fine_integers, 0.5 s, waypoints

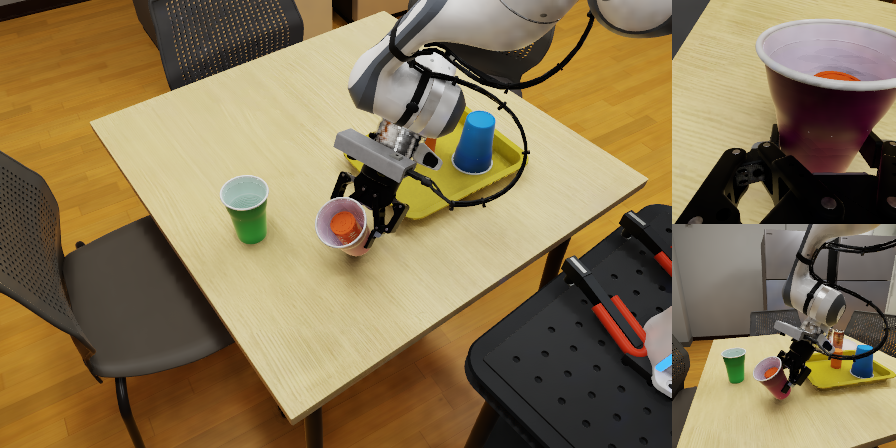R 507 253 56, -14 65 -75, 97 25 3, 69. Camera 2 669 836, 53 -40 -75, -61 -79 -1
50693,25314,5608,-15291,-19981,-6172,6883

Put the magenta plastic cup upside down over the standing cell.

47970,28881,2242,-16295,-21246,-4481,7084
